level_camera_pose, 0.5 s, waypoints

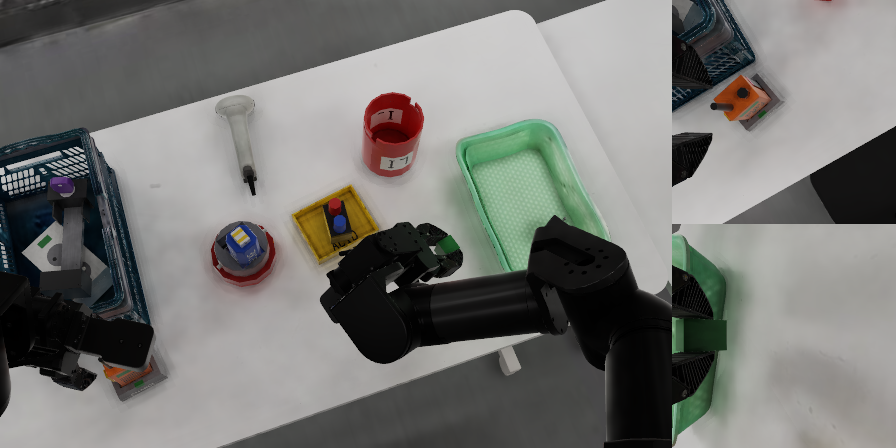R 174 1091 381, 57 74 35, -54 1 84, 26. L -326 968 186, 0 100 0, -20 0 -98, 38. Camera 1166, 0 93 36, 100 0 0
R543773345557574535446501584026 L419742297500600500480500402038

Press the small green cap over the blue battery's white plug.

R532754351511598516439494579000
